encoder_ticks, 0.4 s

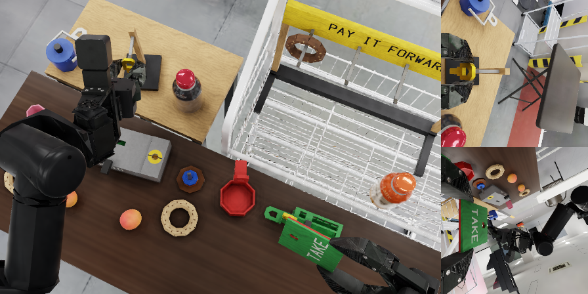R joints -19 -66 47 -111 19 -42 5, 306 -31 241, 11 99 -13, 41 7 91, 72. L joints -2 19 21 -121 50 70 35, 514 425 134, 73 27 -63, 34 -94 0, 25. Camera 190 89 985, 27 12 -96, 40 -92 0
1832,1298,2580,784,2259,1570,2104,72,2022,2265,2285,676,2614,2840,2443,25

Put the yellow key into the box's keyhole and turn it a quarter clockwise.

1832,1298,2580,784,2259,1570,2104,58,2202,2248,2298,504,2634,2760,2452,12
